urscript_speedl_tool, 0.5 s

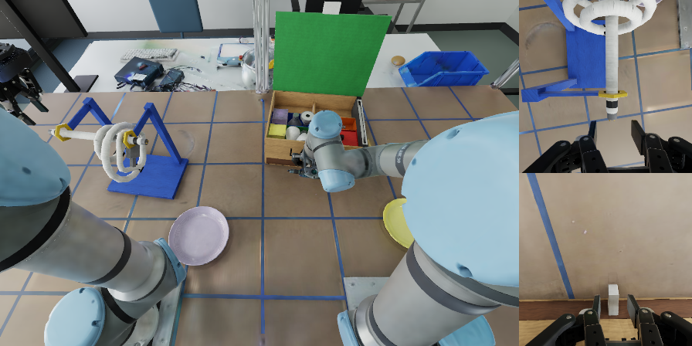R 166 699 486, 4 97 25, -99 0 15, 38. L -594 397 455, 0 100 0, -15 0 -99, 46. Camera 750, -2 83 55, 100 2 0

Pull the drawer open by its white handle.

speedl(in_tool([0.000, 0.000, 0.017, 0.00, 0.00, 0.00]), a=5) # right
rq_move(144) # right
speedl(in_tool([0.000, 0.000, 0.000, 0.00, 0.00, 0.00]), a=5) # left
rq_move(121) # left
